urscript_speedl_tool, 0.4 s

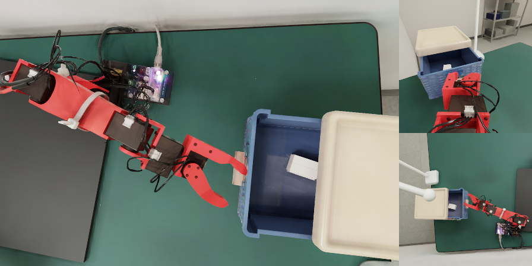R 15 291 -37, 86 30 -42, -44 2 -90, 29. Camera 432, -5 100 4, 100 5 0

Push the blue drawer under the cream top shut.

speedl(in_tool([0.035, -0.037, 0.101, 0.14, 0.06, -0.06]), a=5)
rq_move(158)
